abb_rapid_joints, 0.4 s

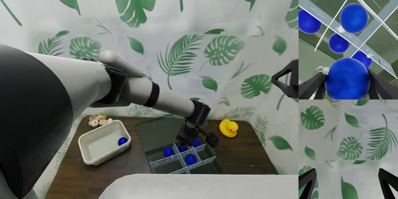R joints 50 71 126 -141 10 -68 -73, 319 -259 516, 79 -2 -61, 2 100 0, 89. L joints -64 -2 -98 -81 6 46 -49, 390 -94 133, 0 5 -100, -85 52 3, 53. Torso joints 720. Base. Camera 62 60 708, 71 0 -71, 1 -100 0
T_ROB_R: MoveAbsJ [49.5,71.3,126.5,-140.7,9.9,-68.3,-73.1], vmax, fine, tool0;
T_ROB_R: g_MoveTo 89.1;
T_ROB_L: MoveAbsJ [-64.3,-2.3,-98.3,-81.1,6.3,46.4,-49.1], vmax, fine, tool0;
T_ROB_L: g_MoveTo 52.9;
Set_torso [720.0];
Set_base [0.0,0.0,0.0];

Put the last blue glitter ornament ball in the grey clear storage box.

T_ROB_L: MoveAbsJ [-61.1,-10.8,-97.5,-73.8,8.9,50.0,-47.6], vmax, fine, tool0;
T_ROB_L: g_MoveTo 48.3;
Set_base [0.0,0.0,-0.1];
